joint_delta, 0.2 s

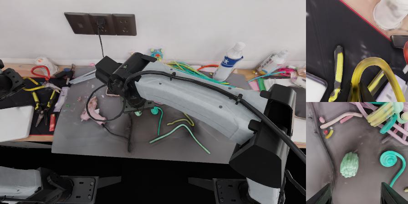R joints 57 126 114 -69 10 45, 277 64 103, 22 4 -97, 20 -98 1, 52. L joints 35 100 69 -27 6 -6, 363 549 102, 49 23 -84, 61 -78 14, 8. Camera 59 4 557, 46 1 -89, 2 -100 -1

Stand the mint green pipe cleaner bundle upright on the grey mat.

R501500500507507498501 L544603583537420359492
